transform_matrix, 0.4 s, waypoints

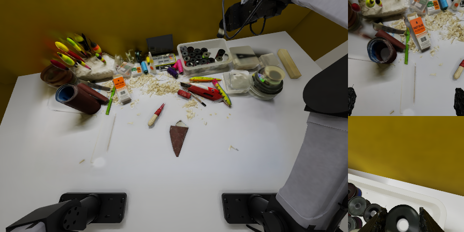R 656 -208 142, 68 35 -65, 46 -89 1, 32. L 275 293 319, 48 0 -88, 0 -100 0, 94. Camera 158 0 396, 34 0 -94, 0 -100 0
right matrix: 0.572 0.458 0.681 0.656 0.300 -0.889 0.346 -0.208 0.764 0.006 -0.646 0.142; gripper: 0.032
left matrix: 0.876 0.005 0.482 0.275 0.007 -1.000 -0.002 0.293 0.482 0.005 -0.876 0.319; gripper: 0.094

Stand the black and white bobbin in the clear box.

right matrix: 0.563 0.487 0.668 0.665 0.303 -0.873 0.382 -0.203 0.769 -0.012 -0.639 0.121; gripper: 0.000
left matrix: 0.876 0.004 0.482 0.275 0.006 -1.000 -0.002 0.293 0.482 0.005 -0.876 0.319
